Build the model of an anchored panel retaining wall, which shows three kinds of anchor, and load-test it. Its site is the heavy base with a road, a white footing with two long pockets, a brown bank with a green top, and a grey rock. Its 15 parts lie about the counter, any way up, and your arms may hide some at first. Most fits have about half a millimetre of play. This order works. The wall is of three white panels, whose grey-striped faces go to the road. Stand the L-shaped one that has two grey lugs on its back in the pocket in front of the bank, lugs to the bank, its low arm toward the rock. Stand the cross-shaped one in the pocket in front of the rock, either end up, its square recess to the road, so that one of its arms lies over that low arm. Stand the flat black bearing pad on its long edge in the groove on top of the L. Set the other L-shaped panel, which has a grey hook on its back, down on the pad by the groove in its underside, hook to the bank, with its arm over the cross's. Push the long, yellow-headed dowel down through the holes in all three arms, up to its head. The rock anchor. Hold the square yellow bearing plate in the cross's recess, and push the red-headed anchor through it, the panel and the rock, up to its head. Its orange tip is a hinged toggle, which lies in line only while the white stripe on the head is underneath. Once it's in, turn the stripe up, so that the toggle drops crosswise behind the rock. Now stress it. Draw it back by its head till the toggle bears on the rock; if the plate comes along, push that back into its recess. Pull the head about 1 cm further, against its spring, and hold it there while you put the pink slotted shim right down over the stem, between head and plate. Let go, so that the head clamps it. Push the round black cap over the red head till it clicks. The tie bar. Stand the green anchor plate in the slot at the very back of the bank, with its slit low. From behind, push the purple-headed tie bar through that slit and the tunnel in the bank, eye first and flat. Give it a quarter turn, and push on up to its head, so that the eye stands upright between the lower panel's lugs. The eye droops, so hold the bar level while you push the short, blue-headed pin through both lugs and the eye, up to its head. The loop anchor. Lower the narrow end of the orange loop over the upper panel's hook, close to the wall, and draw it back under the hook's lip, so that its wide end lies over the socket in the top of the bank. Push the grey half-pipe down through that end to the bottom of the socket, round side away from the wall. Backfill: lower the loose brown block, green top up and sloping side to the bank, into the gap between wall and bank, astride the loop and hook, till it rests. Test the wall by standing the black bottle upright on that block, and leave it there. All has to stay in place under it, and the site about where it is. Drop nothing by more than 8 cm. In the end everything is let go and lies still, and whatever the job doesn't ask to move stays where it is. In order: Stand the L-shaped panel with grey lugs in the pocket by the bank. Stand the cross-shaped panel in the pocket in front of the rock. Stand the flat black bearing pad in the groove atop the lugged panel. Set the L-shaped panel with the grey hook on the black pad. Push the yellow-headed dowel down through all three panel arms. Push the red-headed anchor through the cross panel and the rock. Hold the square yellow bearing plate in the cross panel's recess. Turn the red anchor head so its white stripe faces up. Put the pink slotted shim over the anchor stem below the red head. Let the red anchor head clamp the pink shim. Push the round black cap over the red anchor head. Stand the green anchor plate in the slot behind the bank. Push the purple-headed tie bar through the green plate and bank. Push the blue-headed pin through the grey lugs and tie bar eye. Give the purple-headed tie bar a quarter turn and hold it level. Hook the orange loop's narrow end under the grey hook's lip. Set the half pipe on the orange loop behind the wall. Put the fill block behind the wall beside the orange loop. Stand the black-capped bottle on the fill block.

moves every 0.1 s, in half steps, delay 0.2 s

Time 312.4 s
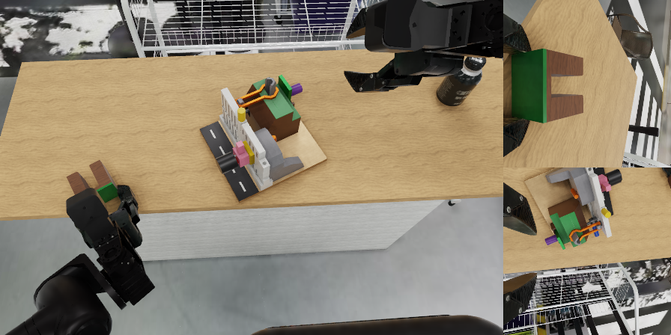C563 R537608355457572554503441581050e627582274 L423680327453550573584500554070e397624219

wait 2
R510506501502506506500 L500474504502500500490
R518510503501514512500 L500448504504500502490
R536524506501520518505 L518420529520510507490
R546530507503520520505 L537412549533518510490
R561542510503524522509 L556412556537522512490
R565544510504524524507 L570414559537524514490e526538506
